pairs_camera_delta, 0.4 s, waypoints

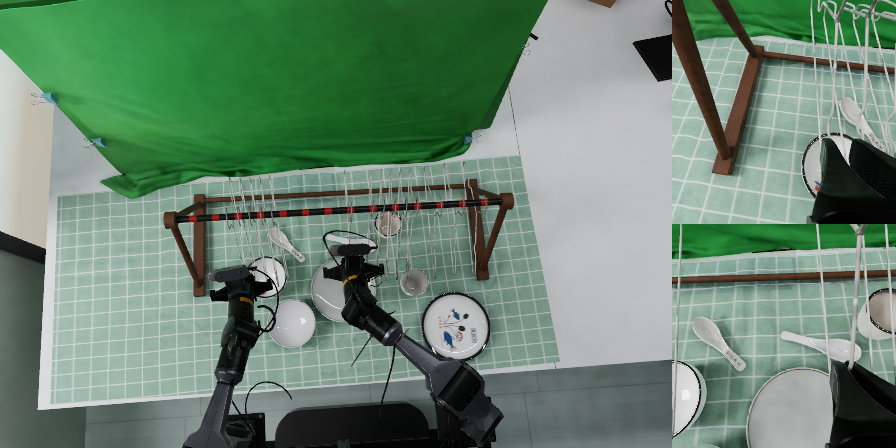R 38 80 1374, -6 -43 90, 100 -6 3, 2. L -230 118 1346, -13 -50 86, 98 -19 4, 15. Camera 1524, 0 -24 -97

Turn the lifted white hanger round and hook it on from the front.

R: position x=+3 y=-1 z=+0 rotation rx=+0.3 ry=+1.0 rz=+0.4 grip=-2 | L: position x=-1 y=+0 z=+0 rotation rx=+0.0 ry=+0.0 rz=-0.1 grip=-1
